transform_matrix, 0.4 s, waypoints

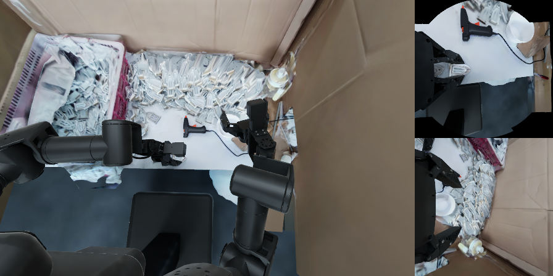R 476 -336 213, 79 21 -58, 27 -96 2, 108. L 312 -101 13, 1 -37 -93, -100 -1 0, 37. Camera 200 -234 802, 26 1 -97, 6 -100 0
right matrix: 0.557 0.268 0.786 0.476 0.171 -0.963 0.207 -0.336 0.813 0.019 -0.582 0.213; gripper: 0.108
left matrix: 0.008 -1.000 0.006 0.312 -0.930 -0.010 -0.368 -0.101 0.368 -0.002 -0.930 0.013; gripper: 0.037

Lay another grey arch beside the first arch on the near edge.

left matrix: 0.014 -1.000 0.010 0.315 -0.929 -0.017 -0.369 -0.103 0.369 -0.004 -0.929 0.012; gripper: 0.057
